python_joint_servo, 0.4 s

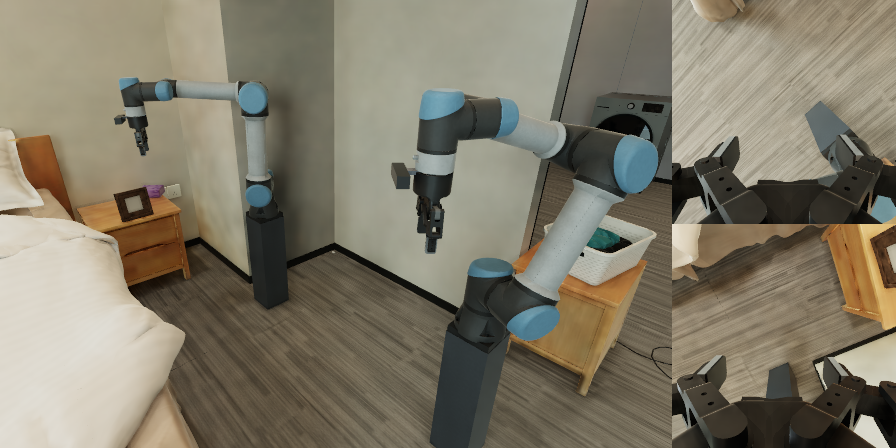R joints -217 -92 88 -85 -90 -11, 458 -781 901, -2 1 -100, -43 -90 0, 85. L joints -204 -113 97 -73 -90 19, 335 595 955, 0 -1 -100, -68 -73 1, 85. Camera 977 1015 1338, -61 -67 -42, -74 67 0
right.servo_j([-3.787, -1.598, 1.536, -1.490, -1.579, -0.197])
right.gripper.move(0.085)
left.servo_j([-3.566, -1.977, 1.688, -1.281, -1.575, 0.328])
left.gripper.move(0.085)

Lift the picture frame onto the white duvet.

right.servo_j([-3.959, -1.326, 1.423, -1.645, -1.570, -0.557])
